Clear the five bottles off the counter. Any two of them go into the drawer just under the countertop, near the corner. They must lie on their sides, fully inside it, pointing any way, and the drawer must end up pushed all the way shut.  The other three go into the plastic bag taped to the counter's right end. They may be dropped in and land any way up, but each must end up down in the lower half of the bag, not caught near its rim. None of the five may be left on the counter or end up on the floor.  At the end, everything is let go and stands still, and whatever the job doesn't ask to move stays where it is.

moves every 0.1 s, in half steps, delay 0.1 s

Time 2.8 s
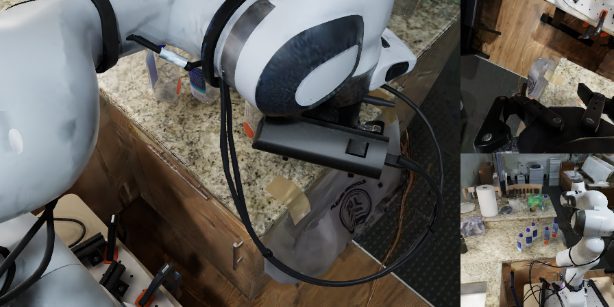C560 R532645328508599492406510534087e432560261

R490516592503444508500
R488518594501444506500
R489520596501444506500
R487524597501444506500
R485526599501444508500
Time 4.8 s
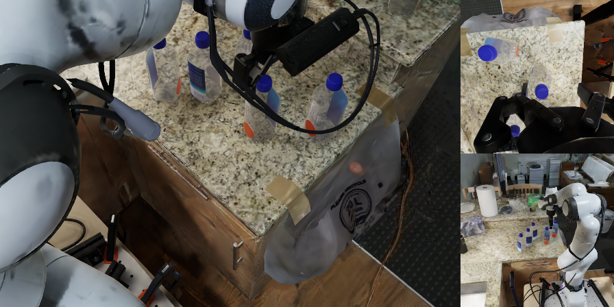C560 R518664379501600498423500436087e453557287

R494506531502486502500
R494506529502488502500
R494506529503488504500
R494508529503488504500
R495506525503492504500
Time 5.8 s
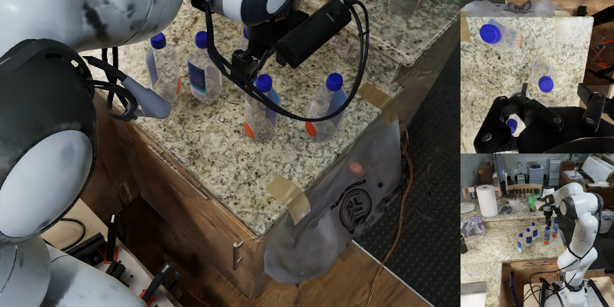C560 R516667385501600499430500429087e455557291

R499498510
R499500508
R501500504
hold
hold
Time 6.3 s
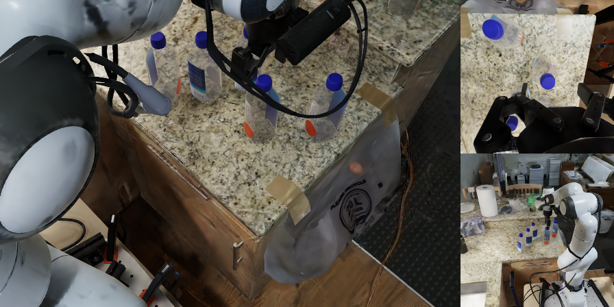C560 R516666386500600500431500428087e455557292

hold
hold
hold
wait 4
R503530504500500500460
R505558509500500500460
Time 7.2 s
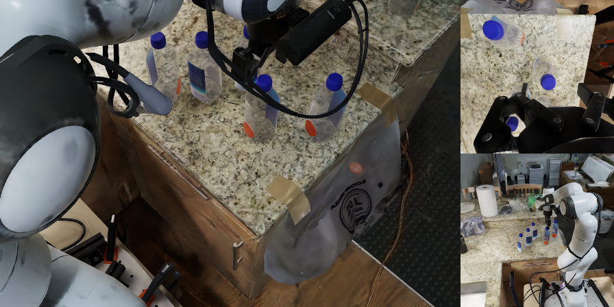C560 R516666386500600500431500428086e455558293

R505560507500500500460
R503550504498500500460
R500528500498500500460
R498510498500500500460
R498500498502500500460
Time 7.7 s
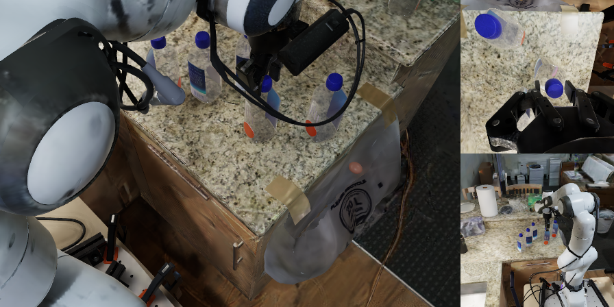C560 R517674387500600499431499428048e457559297

R498498498502500500460
R497498496500500500468
R501454492502500502468
R504408487502500502468
R527384460507500509490
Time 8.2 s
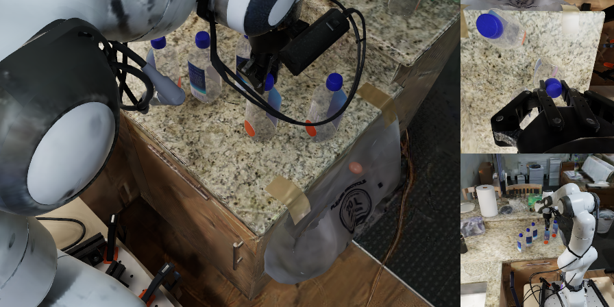C560 R517673388500600500431500428031e457558296

R546374433510500517490
R560404417513500519490
R567438412513500519490
R562466417510500517490
R537484445506500513490
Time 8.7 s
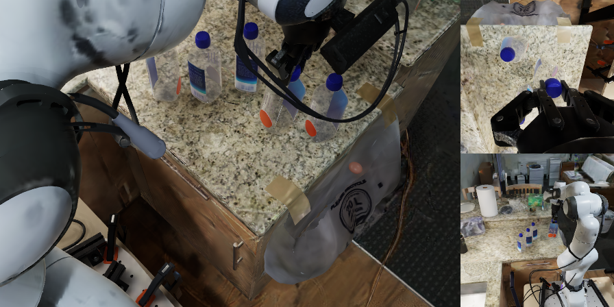C560 R528655377493599509430502428031e454557286

R538496451504498512490
R542500450504498512490
R553502443504498514490
R546502452504500512490
R552508453502500512490
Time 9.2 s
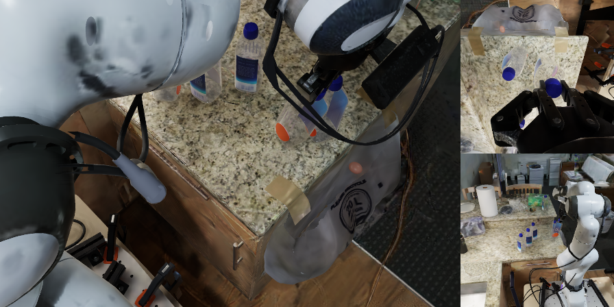C560 R537654367487598514430502428031e456557284

R556514452501498510490
R564518449502498512490
R553516461501498510490
R557520458501500510490
R559522456501498510490
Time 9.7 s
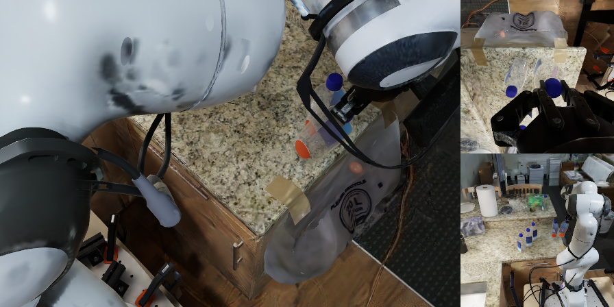C560 R547657357484597518430502428031e459557285

R566526449501498510490
R553520461499498508490
R555530460499500508490
R554538463501498510490
R559548458501498510490
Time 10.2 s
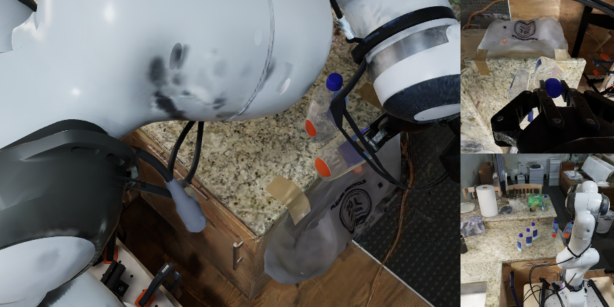C560 R557661349481596521430502429031e465559289

R548538465499498508490
R541554472499498508490
R532566482499498508490
R530580486501498508490
R527564488
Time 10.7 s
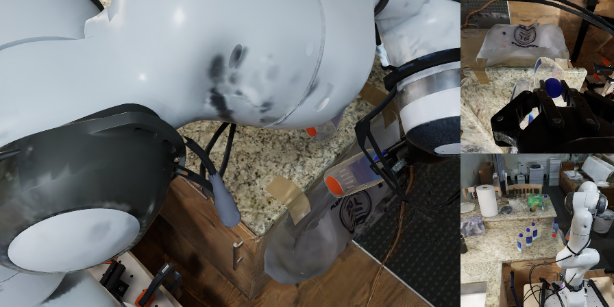C560 R564670343478595524430502428031e472562294

R520572497
R511576507
R502588514
R498570512
R490576513
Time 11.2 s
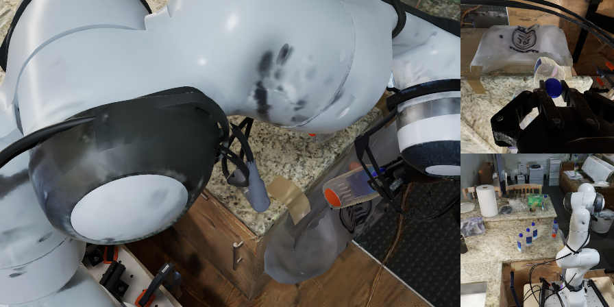C560 R566682343476594524430501428031e478565299

R484580516
R480582519
R482570515
R485564512
R489554511
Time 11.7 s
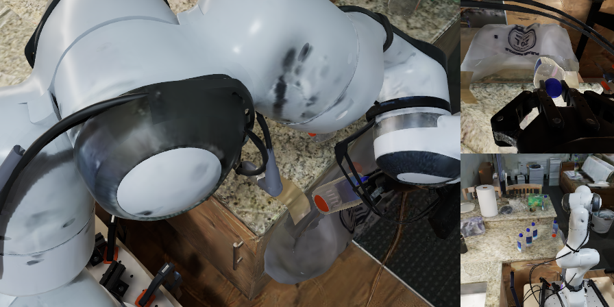C560 R563697346476594524431500428031e482569305

R489548510
R491542509
R491536507
R493530505
R495528505
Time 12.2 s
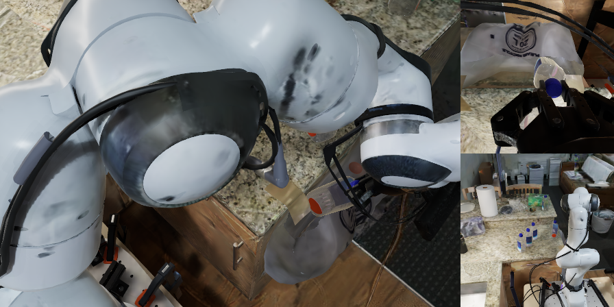C560 R561705348476594524431500428031e484571308

R494526503
R494524503
R494524503
R496520501
R498514500
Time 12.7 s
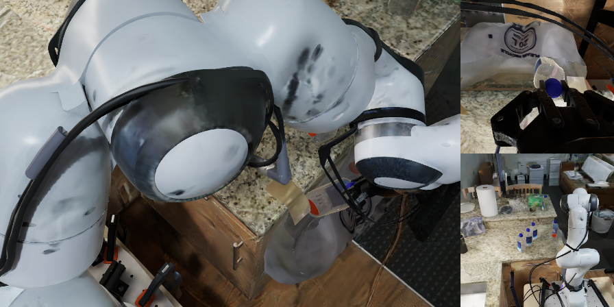C560 R560709349476594524431500428031e485572309

R498510498
R500506498
R500506500
R500506500
R498506500
R498504500
hold
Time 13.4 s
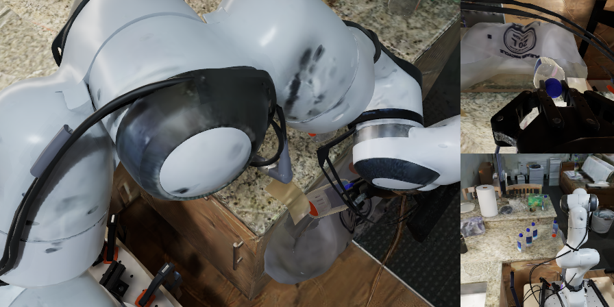C560 R560710349476594523431500428031e486573310

hold
hold
hold
R500498498500500500540
R500498500500500500540
R513452492500500500540
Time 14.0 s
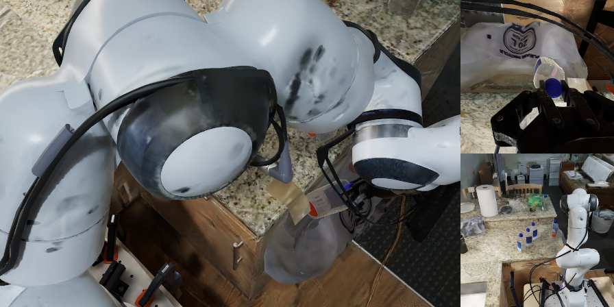C560 R560710349476594523431500428035e486573309

R524408485498500500540
R535364489496500497540
R538334495491502495532
R535326518487502492523
R529330535482502488515
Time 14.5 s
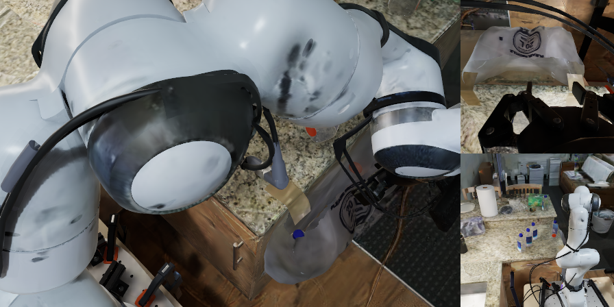C560 R565698348479595523431502427073e483570306

R514348559478504485506
R504366578474504483500
R483402585474504485500
R469434583476504487500
R460456576478504489500
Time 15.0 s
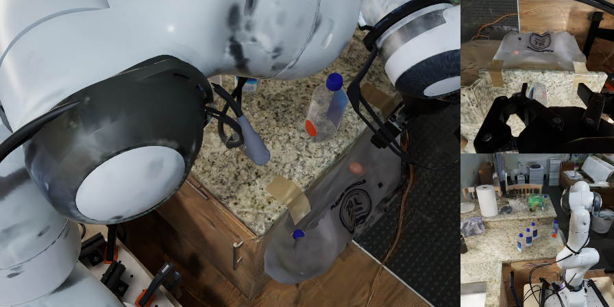C560 R569669362491599514432504427087e474564302

R470476546483504494500
R465488543485506494500
R459496544485506494500
R452500551485506494500
R458500546487504494500
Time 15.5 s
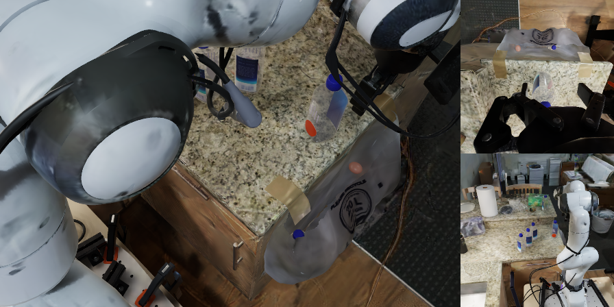C560 R562666375495600507432502427087e471564305

R461504541489504493500
R470506530491506493500
R477510525491506493500
R480512519491506493500
R484512516491504495500
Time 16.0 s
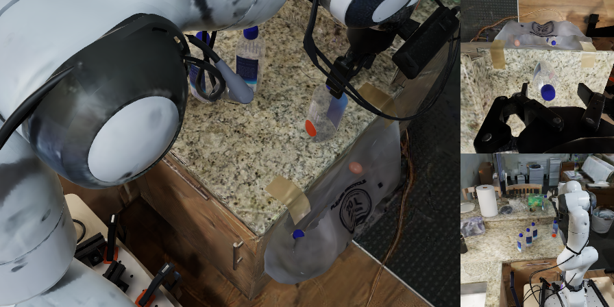C560 R554667383497600504432501427087e469564306

R487512512493504495500
R489512511493504495500
R491510509493506495500
R491510509493506495500
R491510509493504495500
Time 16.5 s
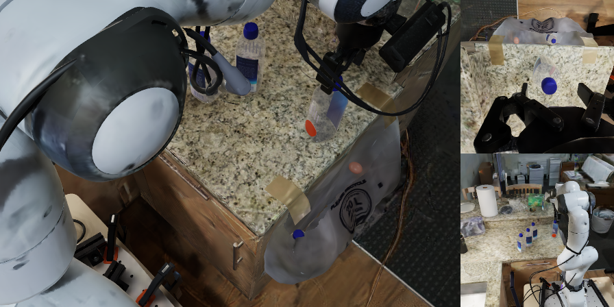C560 R551668387497600503432500427087e468564308

R495510507493504495500
R498508502493504495500
R502506500493504495500
R504504497495504495500
R506504497495506495500
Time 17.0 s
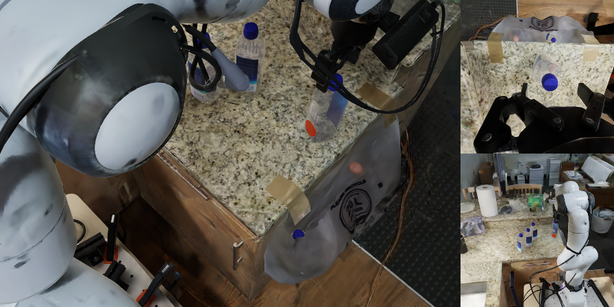C560 R549669388498600502432500427087e468564308

R503504496495506495500
R502504498496504497500
hold
hold
R504500497
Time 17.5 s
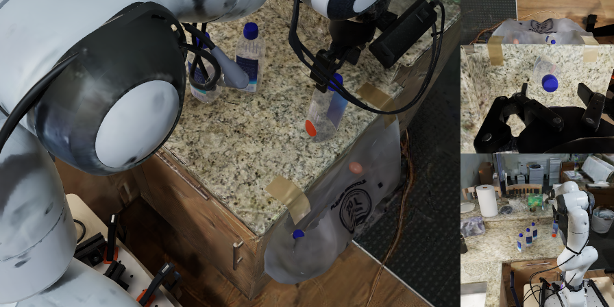C560 R549669388500600500431500428087e468564309

R504498497
R504498497
hold
hold
hold
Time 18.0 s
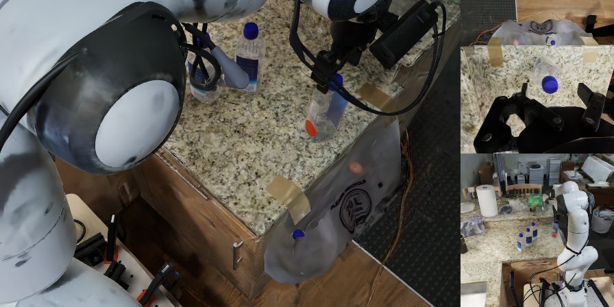C560 R550669387500600500430500428087e468564309

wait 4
R503518504500500500460
R503538506500500500460
R503536506500500500460
R501530504500500500460
R498518502500500502460
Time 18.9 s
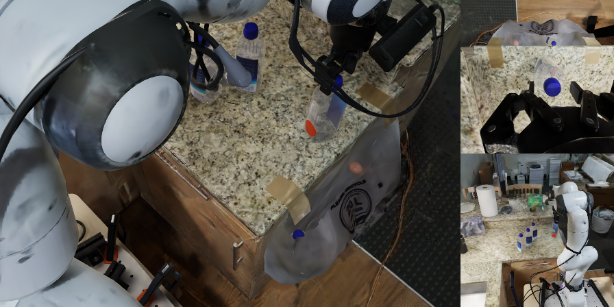C560 R550673388501600499430500428062e469565310

R496508503502500502460
R496502503502500502460
R496502503502500502460
R498454500502500502468
R502408498502500502468
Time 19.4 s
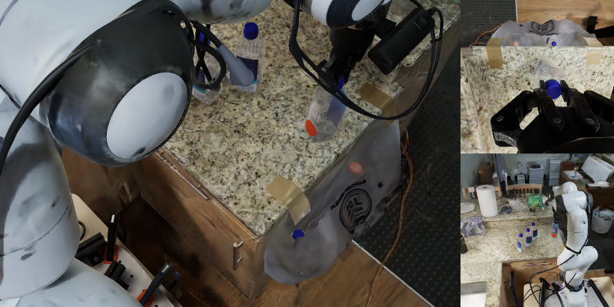C560 R551674388501600499430500428031e469566310

R524372483503500504468
R543352462503500508490
R564376449503498510490
R575408444504498512490
R576440452506498513490
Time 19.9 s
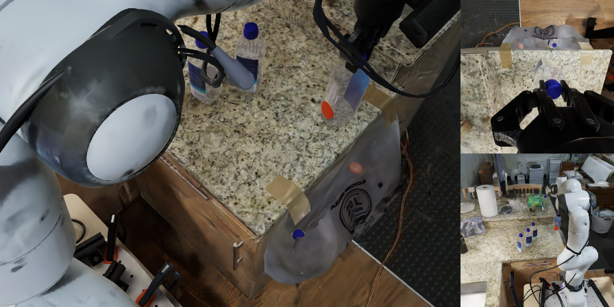C560 R556656386500600501430501429031e468564306

R554468469504498514490
R560492478506496513490
R566508483506496515490
R580518479508496517490
R566516483506498515490
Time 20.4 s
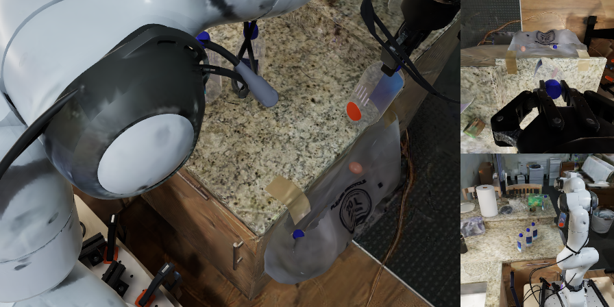C560 R570648377494600507430501429031e474566306

R569526485508496515490
R567534489510496515490
R573542488512496517490
R559534490508496515490
R557544492508496515490
